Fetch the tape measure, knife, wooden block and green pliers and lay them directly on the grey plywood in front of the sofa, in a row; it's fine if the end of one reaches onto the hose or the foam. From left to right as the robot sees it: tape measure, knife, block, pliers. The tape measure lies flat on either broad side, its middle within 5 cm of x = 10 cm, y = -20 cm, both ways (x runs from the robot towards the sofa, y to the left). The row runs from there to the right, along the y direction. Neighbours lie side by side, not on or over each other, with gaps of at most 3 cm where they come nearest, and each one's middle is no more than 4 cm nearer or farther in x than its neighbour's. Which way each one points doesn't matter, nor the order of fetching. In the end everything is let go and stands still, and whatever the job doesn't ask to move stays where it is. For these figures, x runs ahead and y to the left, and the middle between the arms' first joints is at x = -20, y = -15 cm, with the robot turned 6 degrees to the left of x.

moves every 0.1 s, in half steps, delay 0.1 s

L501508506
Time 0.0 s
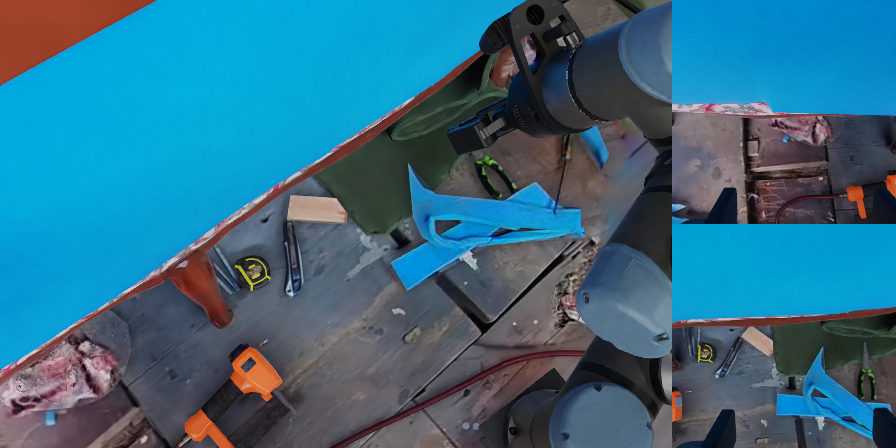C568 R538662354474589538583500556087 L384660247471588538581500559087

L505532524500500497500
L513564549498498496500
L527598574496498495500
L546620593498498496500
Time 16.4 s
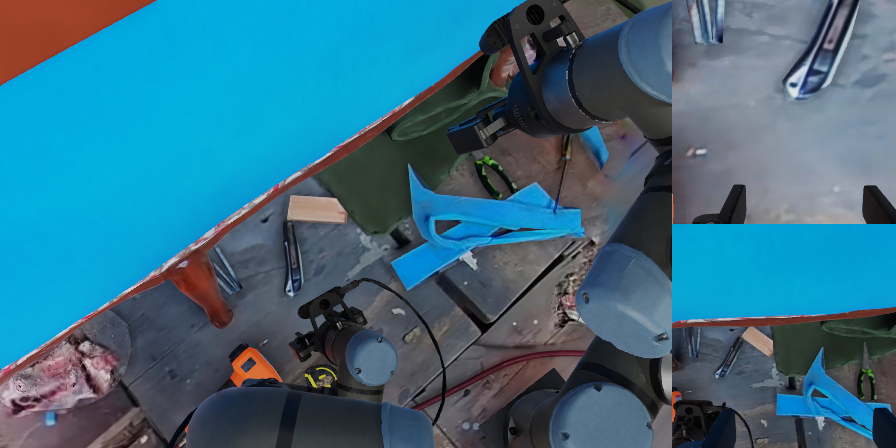C568 R538662354474589538583500556087 L483804325472589537587507549077

L465508613489542495500
L462504606491540496500
L460498595494536495500
L465496578495530496500
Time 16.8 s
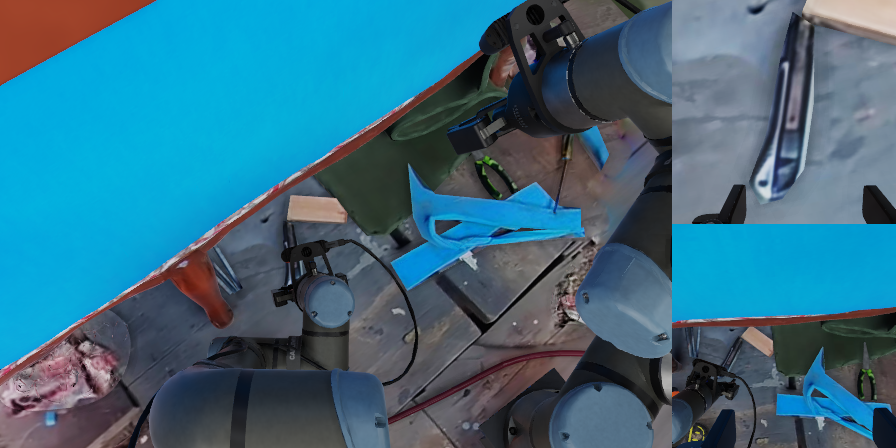C568 R538662354474589538583500556087 L477805345484592537597506525077

L469496559497522498500
L481500536498514499500
L489502515
L499502502
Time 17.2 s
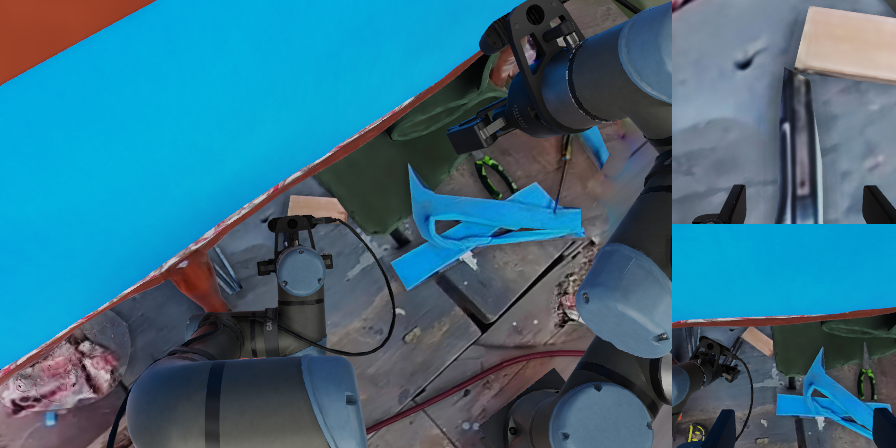C568 R538662354474589538583500556087 L472804356491592537599505512077

hold
hold
hold
L500508500500500500484
L500514503500498500484
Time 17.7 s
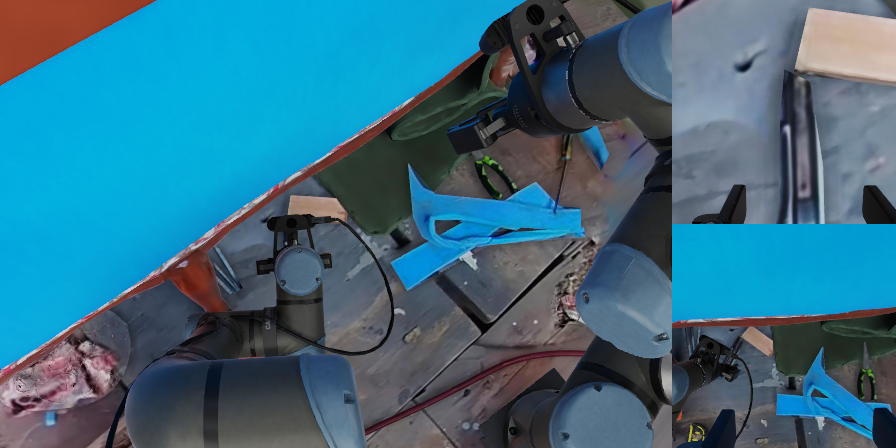C568 R538662354474589538583500556087 L472804356491592537599505511077

L499518504500498500485
L501516506
L500510503
L500510503
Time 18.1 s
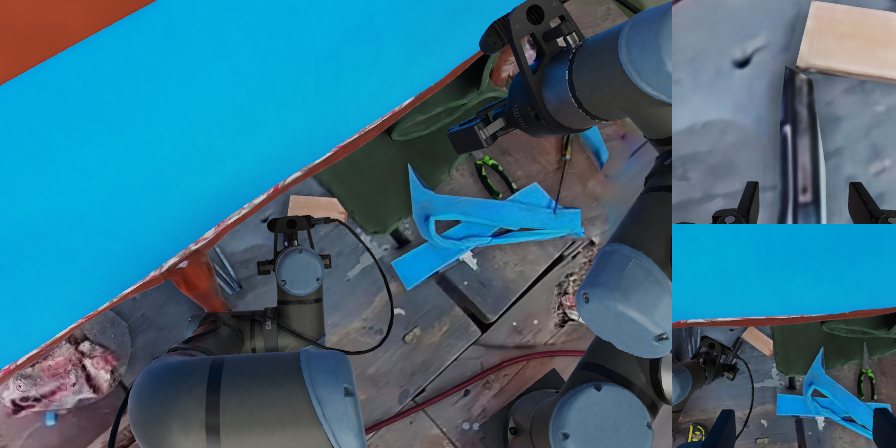C568 R538662354474589538583500556087 L472807356491592537599505512062

L499508504
L499512504
L499510504
L499510504
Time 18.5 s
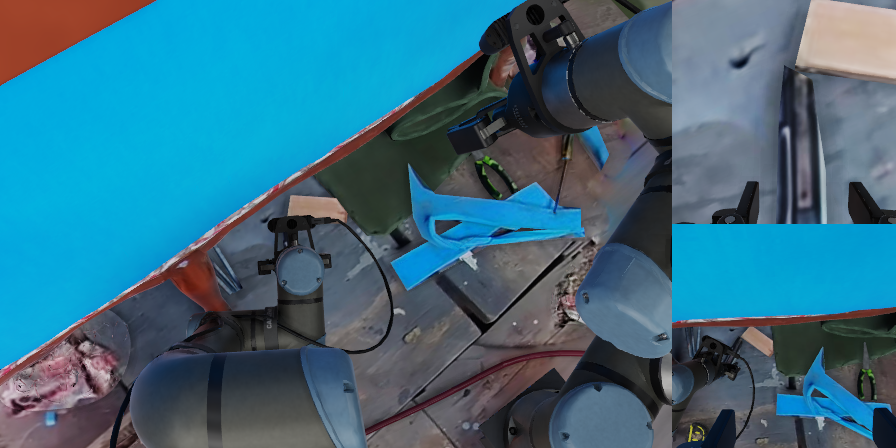C568 R538662354474589538583500556087 L472808357491592537599505512062

L499508504
L499508504
L499508502
L498506503
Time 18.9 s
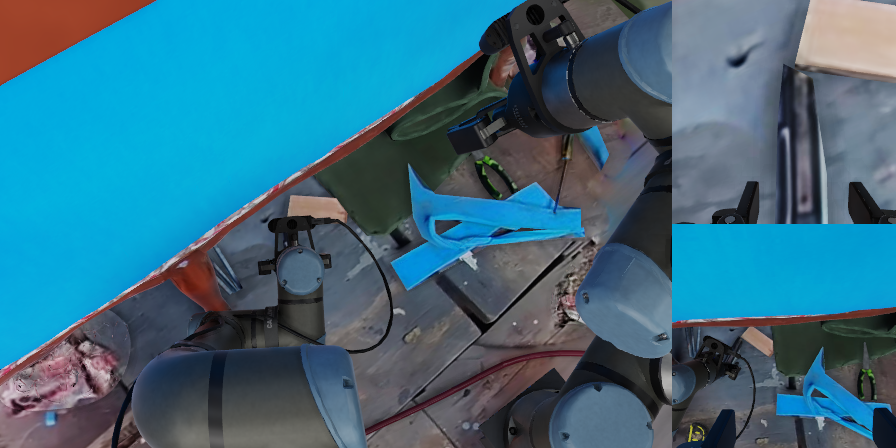C568 R538662354474589538583500556087 L472810357491592537599505512062

L498506503
L499506504
L500506503
L499506502
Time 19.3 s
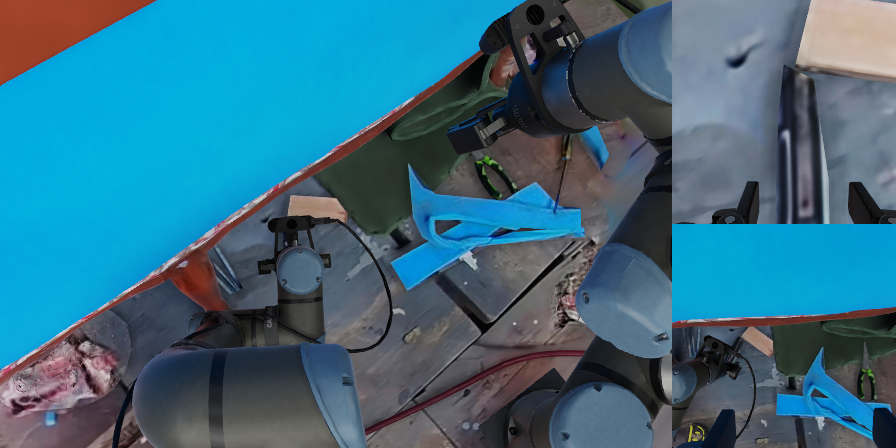C568 R538662354474589538583500556087 L472810358491592537599505512062

L499506502
L499506504
L499506504
L498506503
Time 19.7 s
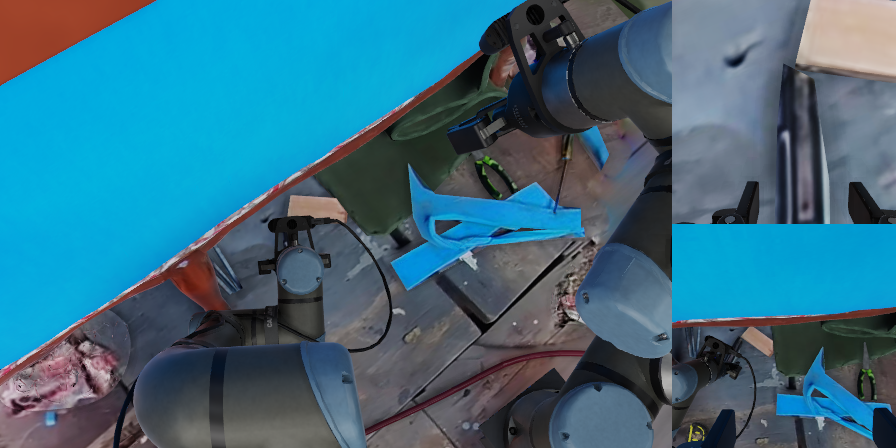C568 R538662354474589538583500556087 L472811358491592537599505512062

L499506502
hold
hold
hold
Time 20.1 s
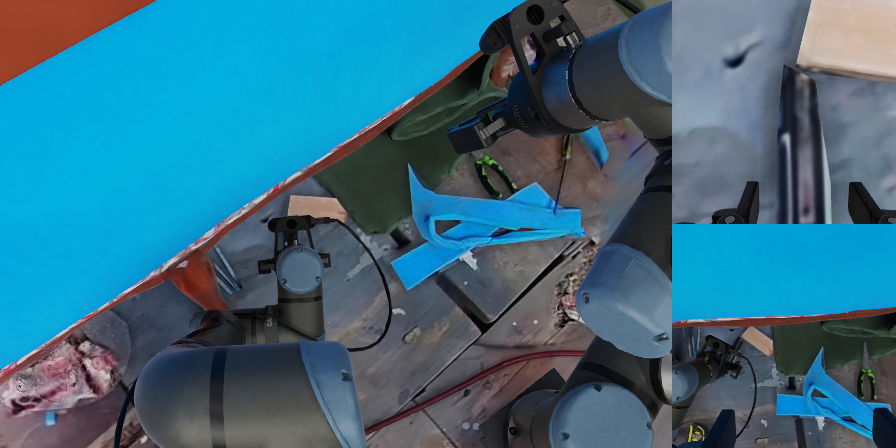C568 R538662354474589538583500556087 L471812359491592537599505512062

hold
L500500500500500500460
L500500500500500500460
L500500500500500500460
L500500500500500500460
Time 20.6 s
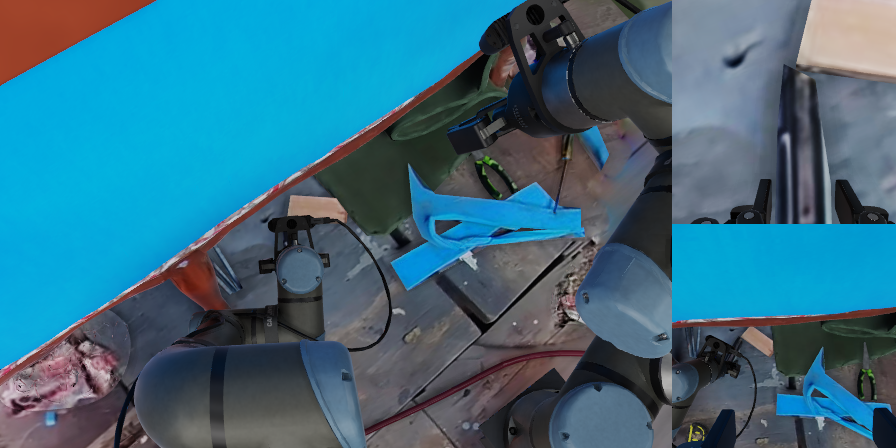C568 R538662354474589538583500556087 L471812359491592537599505512040

L500500500500500500464
L500500500500500500464
L500500500500500500464
hold
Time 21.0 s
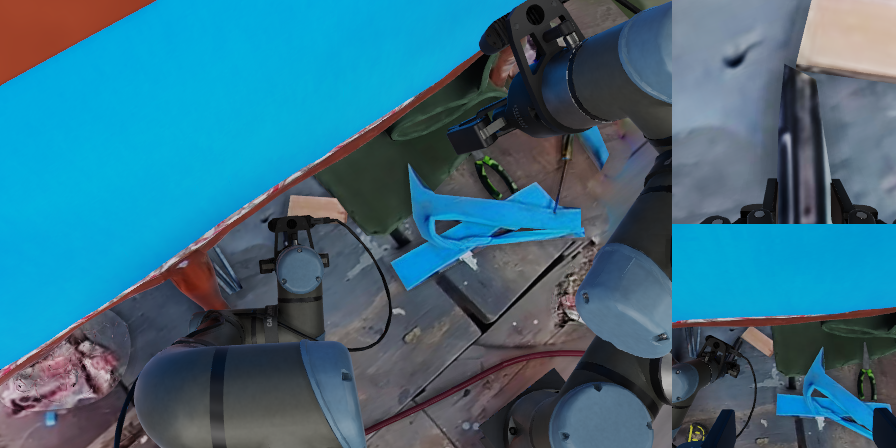C568 R538662354474589538583500556087 L471812359491592537599505512036

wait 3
L500486500
L500470500
L517440473
L535420446
L548406424
L547406425
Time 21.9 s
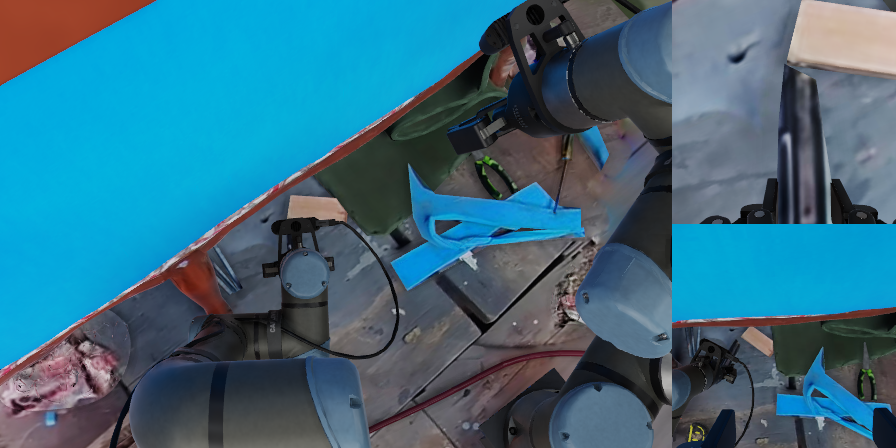C568 R538662354474589538583500556087 L475802352491593537599505512036

L530440452
L514474481
hold
hold
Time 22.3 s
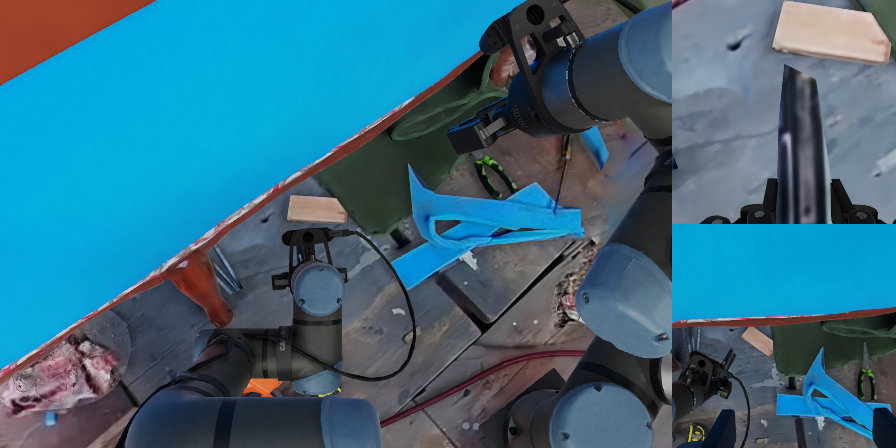C568 R538662354474589538583500556087 L480792345491592537599505512036

hold
L506504492498498499490
L525514469497492498490
L550530438493482492490
L573542407491472491490
L580548387490466490490
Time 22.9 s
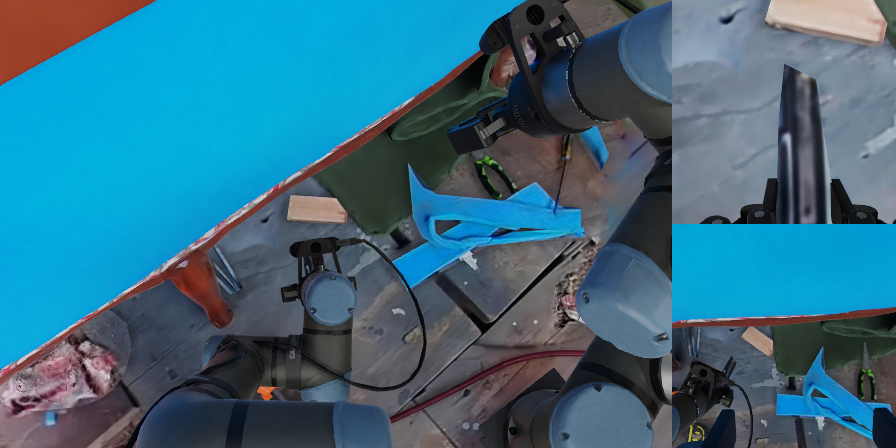C568 R538662354474589538583500556087 L486795338491594534598503519036

L579550372491464491490
L570546370491466491490
L560540380492468494490
L544530403492474497490
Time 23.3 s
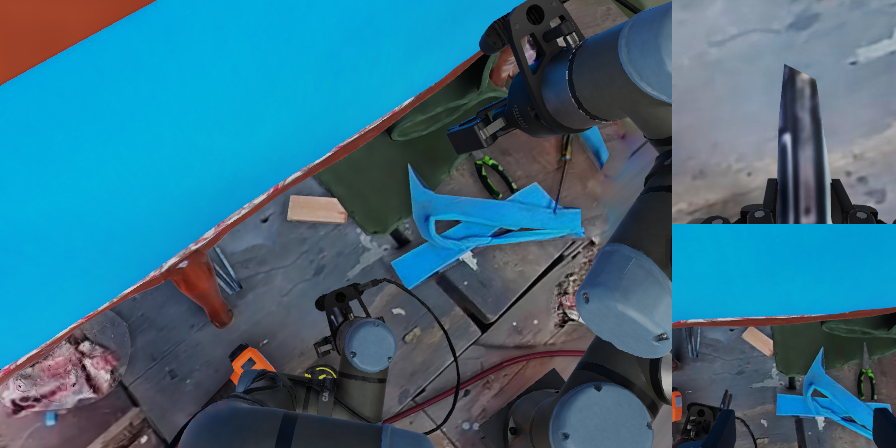C568 R538662354474589538583500556087 L499804316489596526592499540036

L526518437496484499490
L510508470498494499490
L503502492
hold
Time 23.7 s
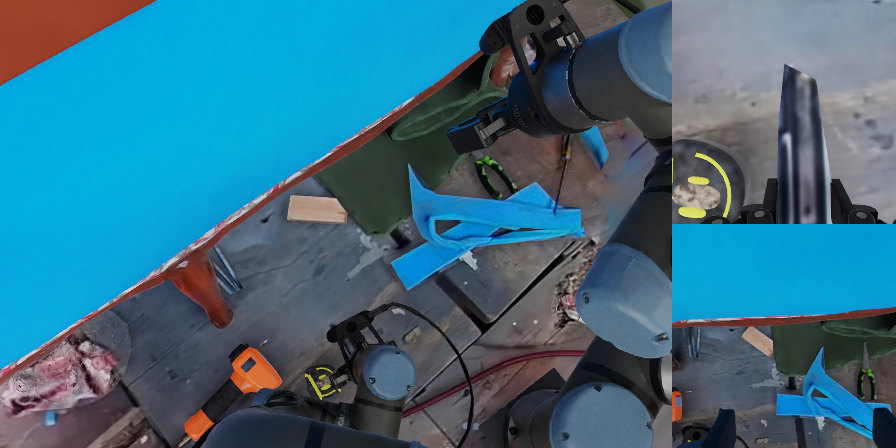C568 R538662354474589538583500556087 L504807305488597523587499549036

hold
hold
L497508498
L496512499
L496516499
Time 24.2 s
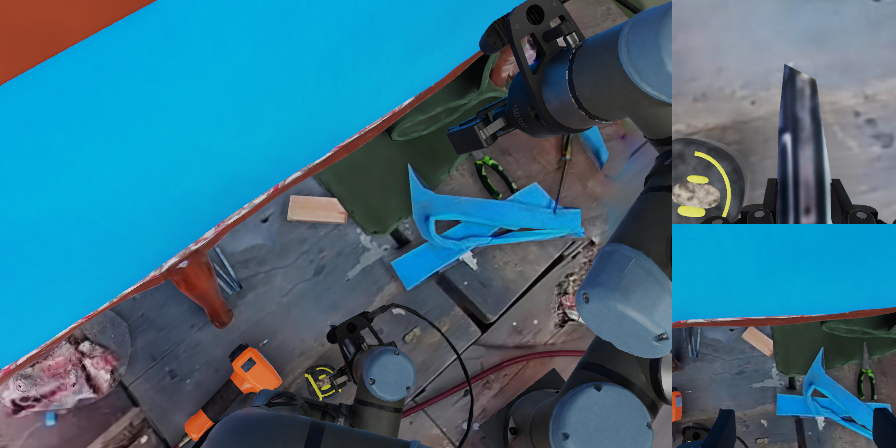C568 R538662354474589538583500556087 L504808305488597523587499549036

L496512499
L497508500
L499506502
L500508500
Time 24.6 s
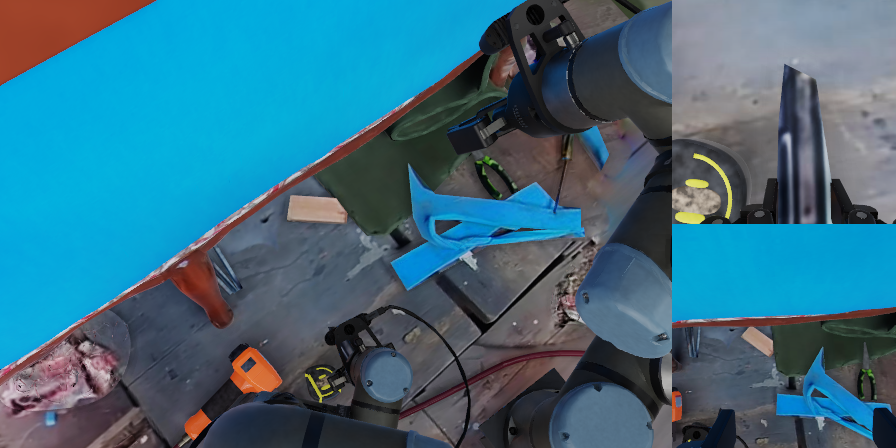C568 R538662354474589538583500556087 L503810305488597523587499549036

L499510502
L500510503
L500508503
L502506501
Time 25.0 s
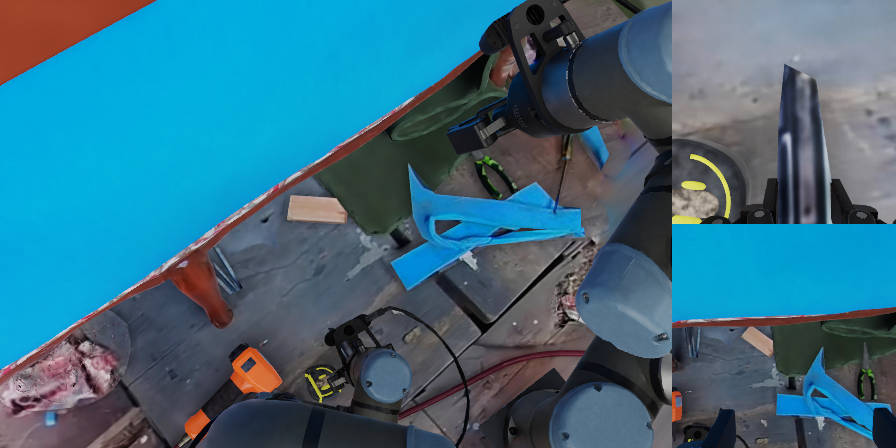C568 R538662354474589538583500556087 L503811305488597523587499549036

L500504500
L500506500
L502506501
L502506501
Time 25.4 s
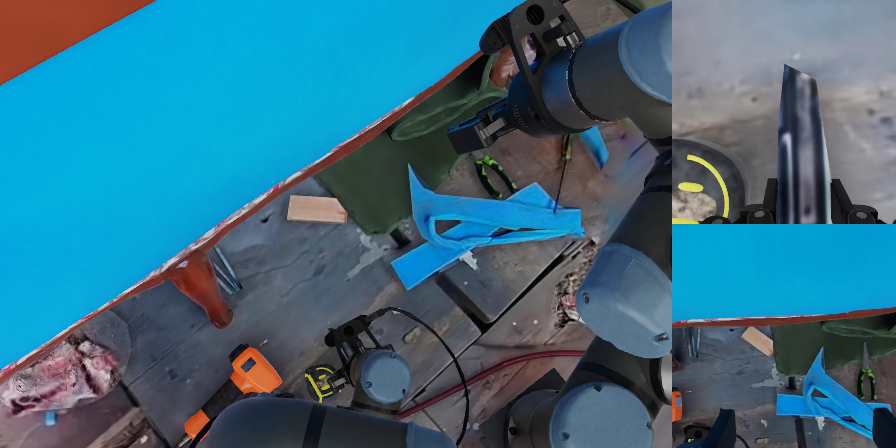C568 R538662354474589538583500556087 L503813305488597523587499549036

L500504503
L502504501
L500504503
L502506501
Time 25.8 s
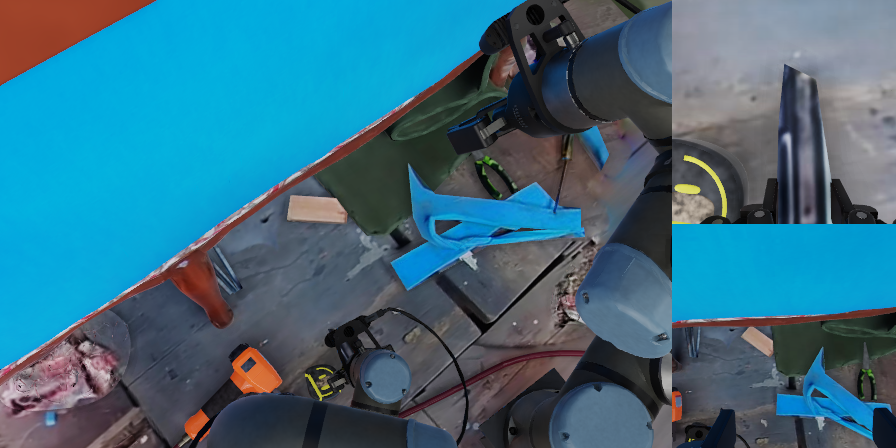C568 R538662354474589538583500556087 L503814305488597523587499549036

L502506501
L502506501
hold
hold
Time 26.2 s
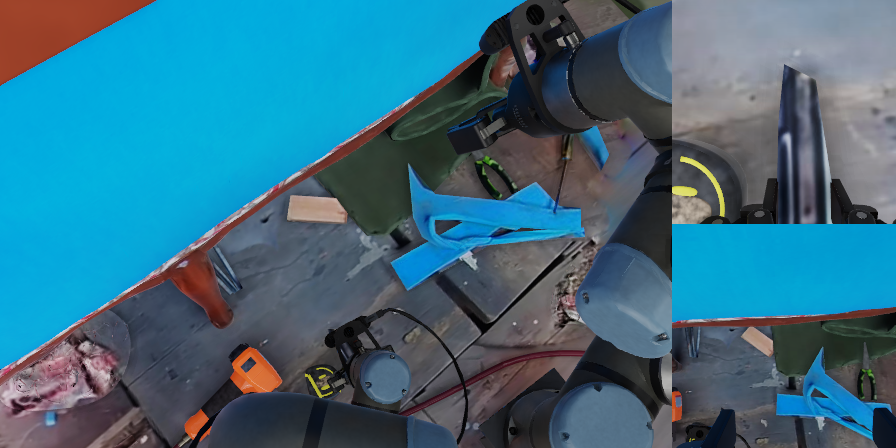C568 R538662354474589538583500556087 L503815305488597523587499549036

hold
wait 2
L500500500500500500514
L500500500500500500507
L500500500500500500507
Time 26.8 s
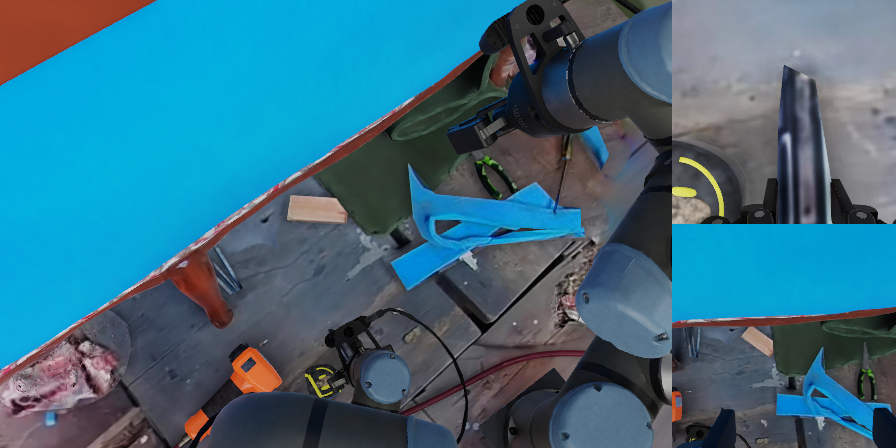C568 R538662354474589538583500556087 L503815305488597523587499549037

hold
L500460500
L500420500
L497408520
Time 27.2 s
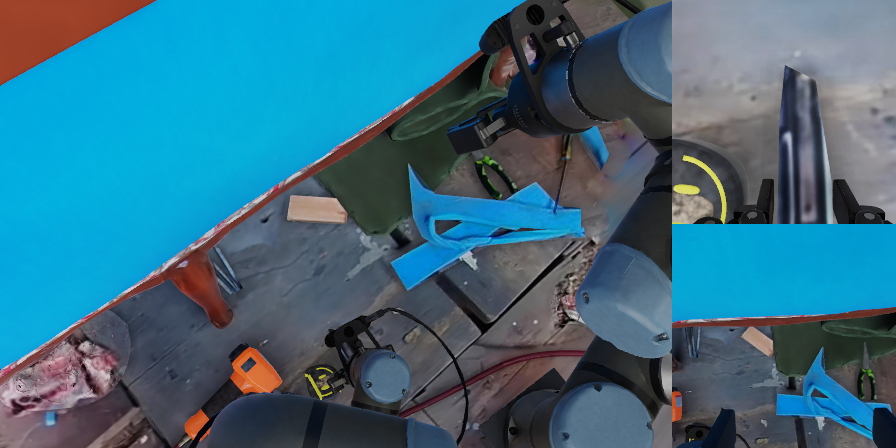C568 R538662354474589538583500556087 L503811305488597522587499549042

L495428541
L490444557
L490442557
L494462538
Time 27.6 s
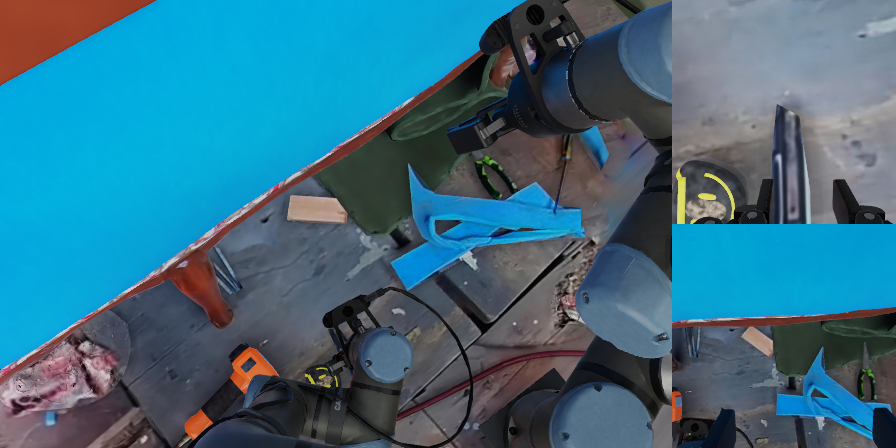C568 R538662354474589538583500556087 L502798311488597522587499549042

L497480518
L499496502
L499496502
hold
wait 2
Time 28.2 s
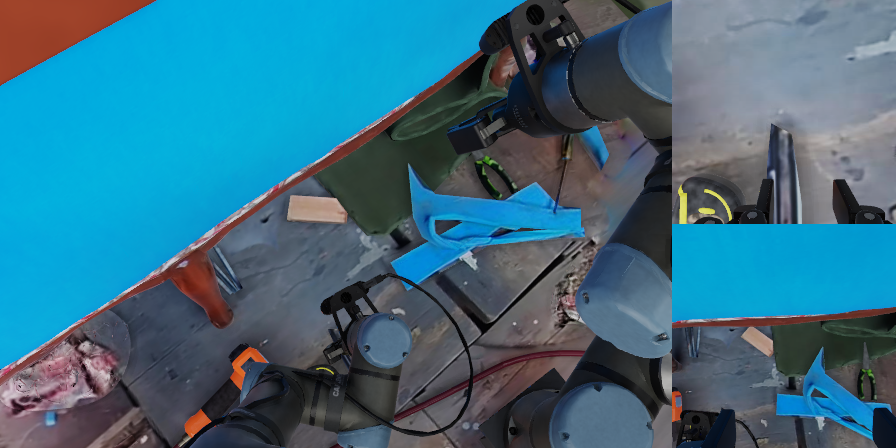C568 R538662354474589538583500556087 L502795315488597523587499549042

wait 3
L500502507499498502500
L498506523500492503500
L493510550501482506500
L491518573501474508500
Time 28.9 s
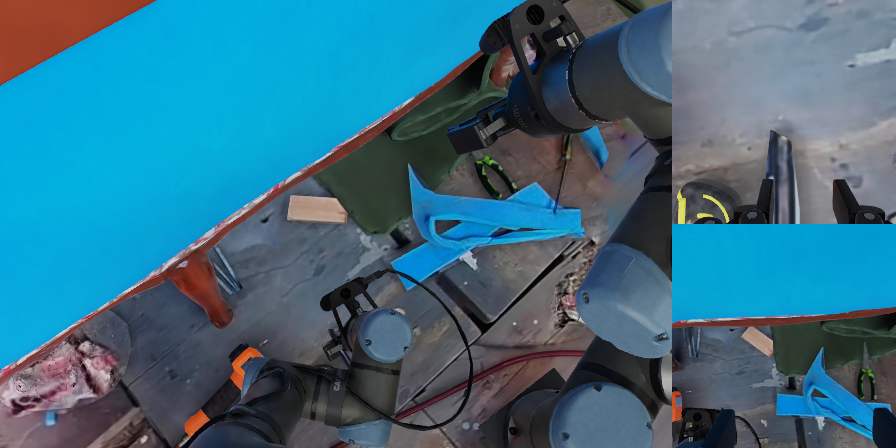C568 R538662354474589538583500556087 L501795317486597522586500551042

L486522597503466510500
L484526610503460512500
L482524620505454514500
L481522627508452516500
